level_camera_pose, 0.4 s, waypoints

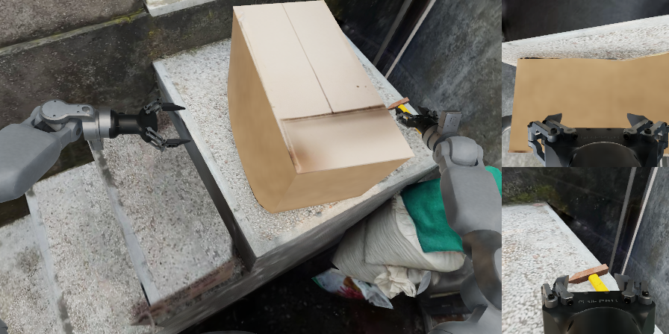R 580 811 677, 1 46 89, 100 -9 4, 73. L -112 706 496, 95 23 21, -21 -1 98, 102. Camera 1103, 7 88 47, 100 -7 0
R645703419501546589600491504073 L472677374595523521479499598102

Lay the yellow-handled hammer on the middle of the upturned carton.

R651705420511549586599499488074 L472677374595524521479499598102
